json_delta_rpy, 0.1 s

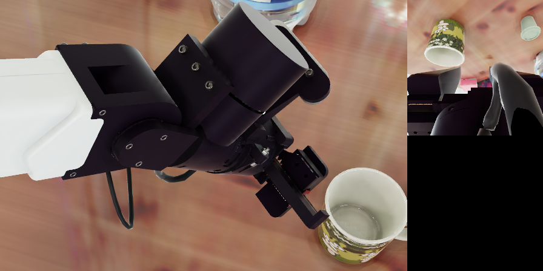R 346 -312 132, 46 -43 -77, 67 74 -2, 41. Camera 67 -312 618, 49 15 -86, 29 -96 0

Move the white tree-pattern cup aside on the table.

{"arm": {"position": {"x": 2.9, "y": -6.4, "z": 0.7}, "rotation": {"roll": 0.5, "pitch": 0.8, "yaw": -0.8}}}
